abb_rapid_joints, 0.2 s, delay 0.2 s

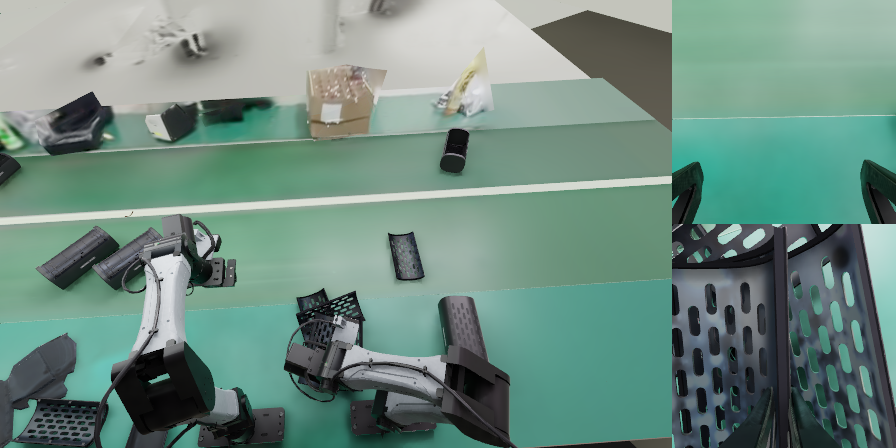R joints 68 62 30 -51 31 84, 143 -66 64, 52 -11 -85, -30 -95 -6, 11. L joints 15 84 77 -65 5 15, 308 248 189, 32 -1 -95, -1 -100 0, 97. Camera -119 -62 896, 64 -2 -77, -6 -100 -3
T_ROB_R: MoveAbsJ [67.6,61.9,29.7,-51.0,31.3,84.1], vmax, fine, tool0;
T_ROB_R: g_MoveTo 11.0;
T_ROB_L: MoveAbsJ [15.1,83.7,76.9,-65.3,4.8,14.5], vmax, fine, tool0;
T_ROB_L: g_MoveTo 97.5;

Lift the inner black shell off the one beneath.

T_ROB_R: MoveAbsJ [59.5,60.2,36.7,-58.9,26.5,75.4], vmax, fine, tool0;
T_ROB_R: g_MoveTo 0.0;
T_ROB_L: g_MoveTo 98.2;
